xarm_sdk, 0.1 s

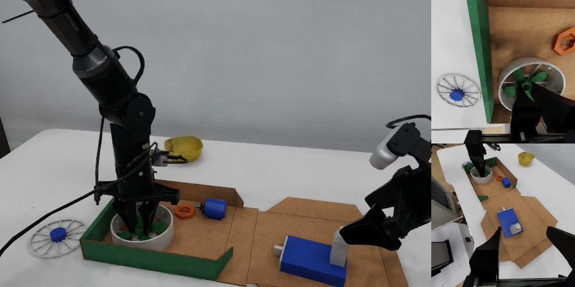R 265 -198 119, 33 62 -71, 88 -47 0, 89. L 285 155 26, -1 -1 -100, 1 -100 1, 22. Camera -167 -73 435, 88 18 -45, 20 -98 0
right.set_servo_cartesian([264.6, -197.9, 119.2, -179.9, -44.5, 61.6])
right.set_gripper_position(757)
left.set_servo_cartesian([284.7, 155.4, 26.4, 179.6, 0.7, 0.7])
left.set_gripper_position(190)

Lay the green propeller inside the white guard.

right.set_servo_cartesian([264.8, -197.8, 119.2, -179.9, -44.5, 61.6])
right.set_gripper_position(764)
left.set_gripper_position(0)
